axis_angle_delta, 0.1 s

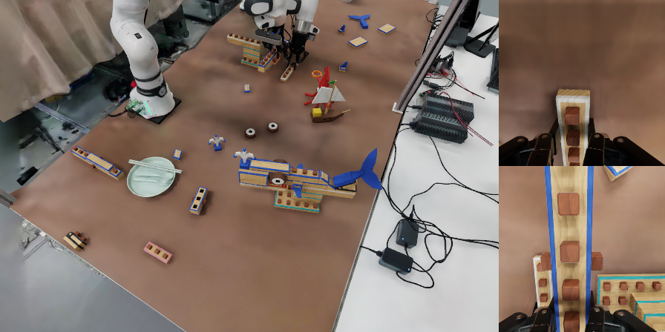R 362 -57 124, -3 13 -99, -100 -6 2, 32. L 422 42 14, 0 -38 -93, 100 5 -2, 32. Camera 838 -1160 901, -28 50 -82, 88 48 -1

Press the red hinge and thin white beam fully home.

right position: 0.0 5.0 0.0; rotation: 0.72 -0.61 -0.33 1.7; gripper: 0.1
left rotation: 0.33 -0.58 0.74 0.2; gripper: 0.0
